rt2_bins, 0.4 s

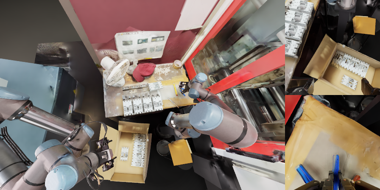R 349 -553 42, -1 0 -100, -47 88 1, 10. L -8 131 292, 6 -35 -93, -98 -18 0, 88. Camera 76 -3 974, 31 -14 -94, -17 -98 8

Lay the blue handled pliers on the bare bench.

0 129 128 128 128 128 128 255 128 128 128 128 128 128 0
